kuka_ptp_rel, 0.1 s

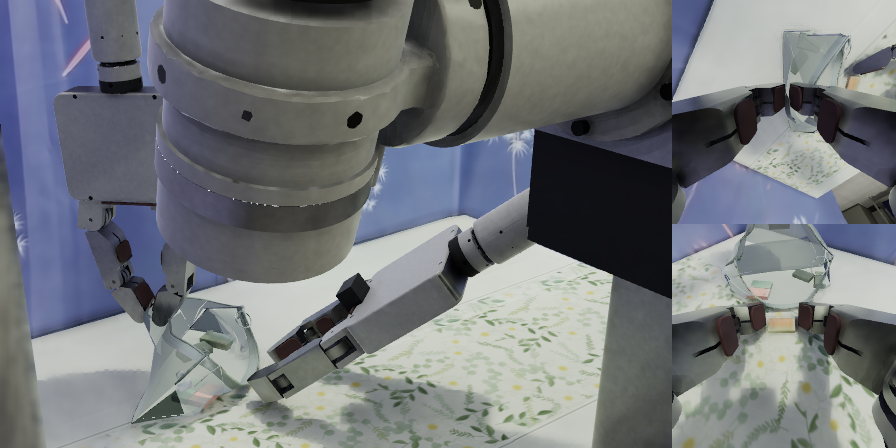R joints -30 96 134 98 -9 -71 -65, 459 146 19, 60 51 -62, 62 -78 -5, 45. L joints 163 -111 -73 -40 154 71 45, 572 241 77, -3 -3 -100, -78 -62 4, 18. Camera -342 628 582, 75 -55 -37, -59 -81 0

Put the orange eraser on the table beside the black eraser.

R: PTP_REL {A1 -0.27, A2 -0.45, A3 0.04, A4 0.03, A5 -0.80, A6 0.15, A7 0.52}
R: GRIP(37.6)
L: GRIP(18.3)
